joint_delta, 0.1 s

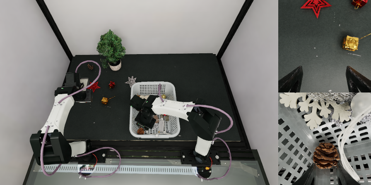R joints 58 103 70 -53 -15 84, 141 6 59, -18 22 -96, -43 -89 -12, 26. L joints 5 70 57 -50 1 4, 292 326 151, 46 1 -89, 1 -100 -1, 55. Camera -182 -16 941, 54 4 -84, 2 -100 -4

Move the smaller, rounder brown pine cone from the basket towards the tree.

R500500500501500500499 L550467520454536553499
